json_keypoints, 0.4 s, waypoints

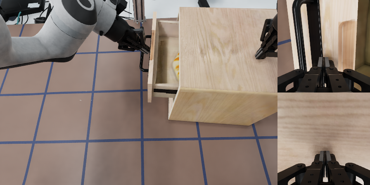R 478 -397 351, 1 0 -100, -100 3 -1, 1. L 568 -56 286, -11 -70 -71, -11 -70 71, 1. Camera 165 -47 791, 42 3 -91, -3 -100 -5
{"right": {"points": [476.8, -396.3, 470.9, 488.2, -396.9, 351.0, 466.9, -396.4, 350.9]}, "left": {"points": [581.0, 28.5, 370.8, 567.0, -63.1, 293.7, 569.5, -48.2, 278.6]}}

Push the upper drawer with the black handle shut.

{"right": {"points": [474.7, -397.8, 462.1, 487.1, -398.0, 342.3, 466.7, -397.4, 342.0]}, "left": {"points": [569.5, -45.5, 369.5, 558.8, -135.4, 290.1, 560.5, -121.1, 276.2]}}
